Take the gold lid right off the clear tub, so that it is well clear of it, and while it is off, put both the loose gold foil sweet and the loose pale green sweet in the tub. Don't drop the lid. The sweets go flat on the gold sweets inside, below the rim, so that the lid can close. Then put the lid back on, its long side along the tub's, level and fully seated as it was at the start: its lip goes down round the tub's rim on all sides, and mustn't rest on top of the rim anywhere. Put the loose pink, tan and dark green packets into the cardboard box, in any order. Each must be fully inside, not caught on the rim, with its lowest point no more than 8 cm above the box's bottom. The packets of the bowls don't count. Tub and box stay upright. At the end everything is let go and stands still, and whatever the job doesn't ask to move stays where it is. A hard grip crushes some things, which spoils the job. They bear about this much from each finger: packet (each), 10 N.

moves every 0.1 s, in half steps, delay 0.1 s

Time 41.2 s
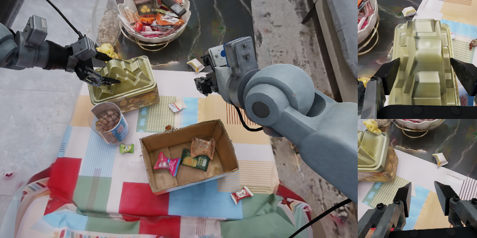C567 R515627332472574561591500541037e598560220 L454634343565570528532508406075e375569238

hold
hold
hold
hold
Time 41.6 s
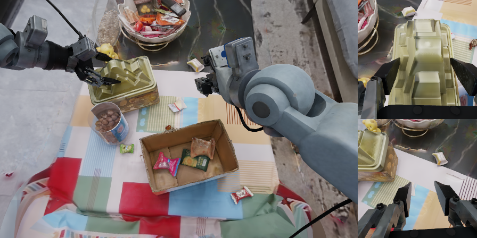C567 R515627332472574561591500541037e598560220 L454635343566570528532508405075e375569238

hold
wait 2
L499506498
L499510496502500499490
L499516498
